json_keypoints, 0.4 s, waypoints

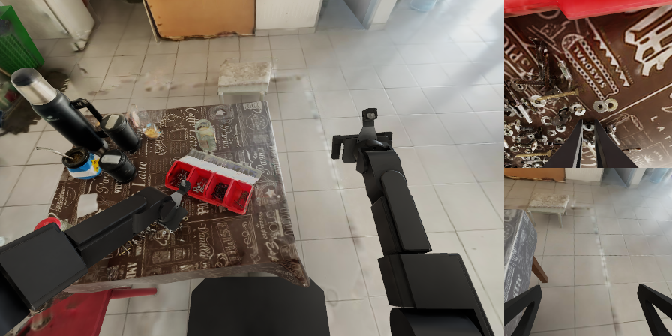R 612 -267 188, 83 -8 -55, -2 -99 13, 99. L 424 267 12, 0 0 -100, -47 -88 0, 12. Base. Camera 219 25 704, 50 0 -87, 0 -100 0
{"right": {"points": [512.3, -256.8, 254.5, 612.9, -208.0, 180.8, 611.0, -325.9, 196.1]}, "left": {"points": [424.4, 266.3, 132.1, 416.9, 252.8, 12.1, 431.9, 280.7, 12.2]}, "base": [0.0, 0.0, 0.000]}

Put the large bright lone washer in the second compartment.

{"right": {"points": [512.3, -256.8, 254.2, 612.9, -208.0, 180.4, 611.0, -325.9, 195.7]}, "left": {"points": [418.5, 258.4, 147.2, 414.1, 250.4, 27.1, 423.5, 268.0, 27.3]}}
